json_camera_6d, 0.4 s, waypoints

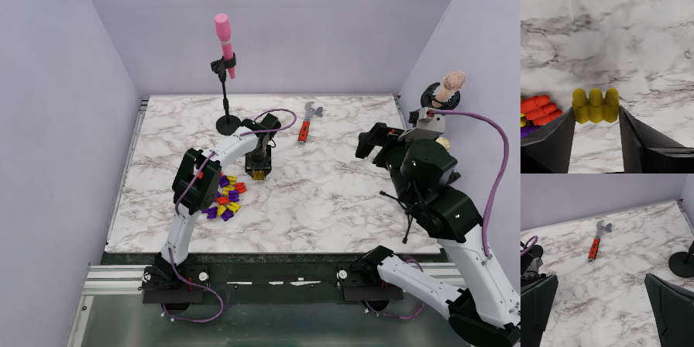R 289 -86 683, 3 -77 63, 98 14 13, 87. L -6 1 1041, 3 35 94, 100 -1 -3, 40. Camera 947, 0 -51 -86
{"right": {"position": [0.289, -0.086, 0.683], "rotation": [0.191, -0.616, -0.764, 0.981, 0.142, 0.130], "gripper": 0.087}, "left": {"position": [-0.006, 0.001, 1.041], "rotation": [0.006, -0.938, 0.346, 0.999, -0.005, -0.032], "gripper": 0.040}}

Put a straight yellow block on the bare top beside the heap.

{"right": {"position": [0.289, -0.086, 0.683], "rotation": [0.191, -0.616, -0.764, 0.981, 0.142, 0.131], "gripper": 0.087}, "left": {"position": [-0.009, 0.004, 1.053], "rotation": [-0.034, -0.937, 0.349, 0.999, -0.028, 0.022], "gripper": 0.025}}
